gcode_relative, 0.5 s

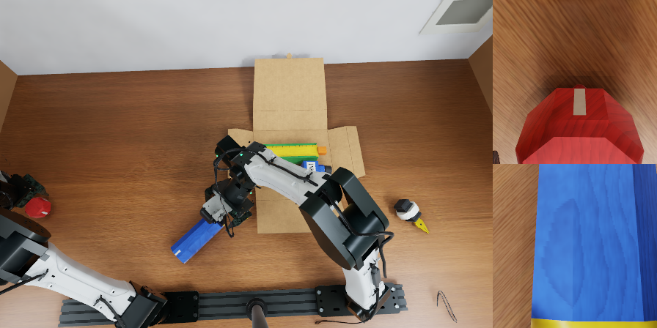R 216 93 52, -45 52 -72, 74 67 2, 78. L 270 603 49, -1 -2 -100, 80 -60 0, 77. Camera 68 20 797, 37 -1 -93, -4 -100 -1

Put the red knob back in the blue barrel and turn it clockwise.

T1 G91 G1 X-7.2 Y7.1 Z-11.0 A-0.2 B0.0 C0.3 S78.7
T2 G91 G1 X-0.9 Y-0.7 Z-14.5 A-0.1 B0.1 C0.0 S78.4
